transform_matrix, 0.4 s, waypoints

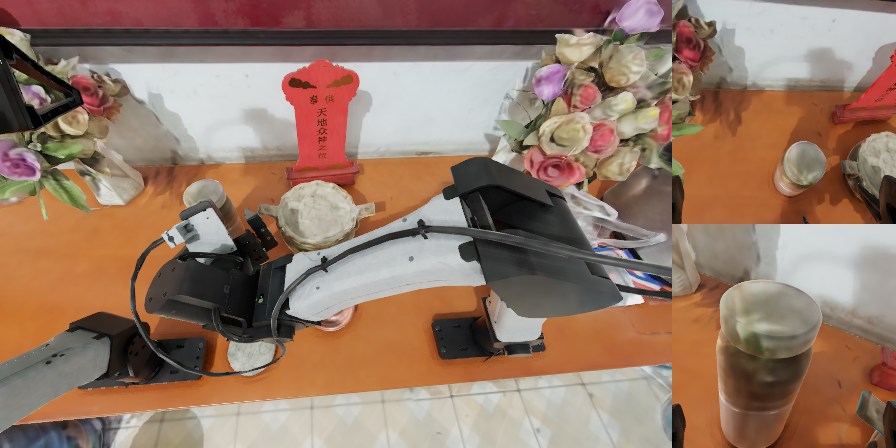R 177 162 165, 89 35 -29, 41 -89 19, 97. L 177 276 405, 78 -12 -62, -5 -99 12, 98. Camera -80 -1 566, 54 -6 -84, -7 -100 3
right matrix: 0.190 0.408 0.893 0.177 0.290 -0.892 0.346 0.162 0.938 0.193 -0.288 0.165; gripper: 0.097
left matrix: 0.625 -0.053 0.779 0.177 0.062 -0.991 -0.118 0.276 0.778 0.122 -0.616 0.405; gripper: 0.098

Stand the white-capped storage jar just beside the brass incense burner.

right matrix: 0.206 0.419 0.884 0.171 0.171 -0.905 0.389 0.168 0.963 0.071 -0.258 0.198; gripper: 0.098
